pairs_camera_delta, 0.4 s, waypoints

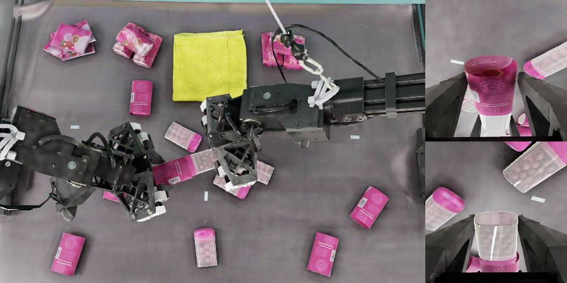R 6 28 753, -24 34 91, 28 92 -27, 34. L -89 60 746, 36 14 92, -31 -91 26, 41. Camera 806, 0 -28 -96

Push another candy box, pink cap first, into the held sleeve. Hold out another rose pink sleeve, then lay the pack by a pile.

R: position x=-33 y=+12 z=-3 rotation rx=+0.0 ry=-0.3 rz=-0.2 grip=-11 | L: position x=+0 y=+0 z=+0 rotation rx=+0.0 ry=-0.1 rz=+0.0 grip=-11
